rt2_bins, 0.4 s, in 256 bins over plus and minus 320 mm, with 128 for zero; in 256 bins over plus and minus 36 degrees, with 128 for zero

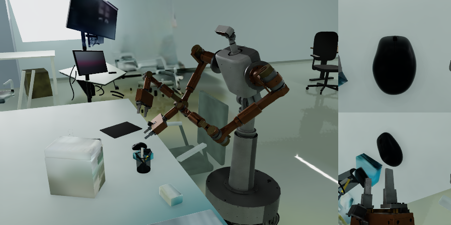R 540 -209 186, 33 46 -82, -64 -53 -55, 82. L 555 -63 98, 75 -17 -64, -22 -98 0, 76. Camera 1010 1614 877, -32 -88 -34, -94 34 0

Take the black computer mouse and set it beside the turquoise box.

1 128 128 128 128 128 128 7 128 128 128 128 128 128 25
